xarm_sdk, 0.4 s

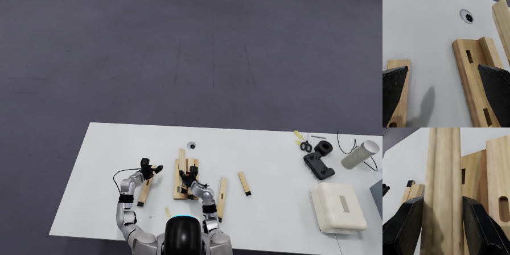R 381 16 111, 73 44 -53, 9 -82 -56, 34. L 409 163 111, 69 -43 -58, -20 -88 43, 70. Camera -97 -5 1207, 57 -1 -82, 2 -100 3
right.set_servo_cartesian([381.5, 15.8, 111.2, -133.3, -39.9, -27.8])
right.set_gripper_position(340)
left.set_servo_cartesian([409.3, 162.8, 111.2, 143.7, -43.9, 14.5])
left.set_gripper_position(699)

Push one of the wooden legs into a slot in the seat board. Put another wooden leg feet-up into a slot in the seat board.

right.set_servo_cartesian([376.3, 20.0, 99.9, -146.1, -43.1, -20.6])
right.set_gripper_position(0)
left.set_servo_cartesian([406.5, 181.9, 90.8, 157.2, -45.4, 6.4])
left.set_gripper_position(705)
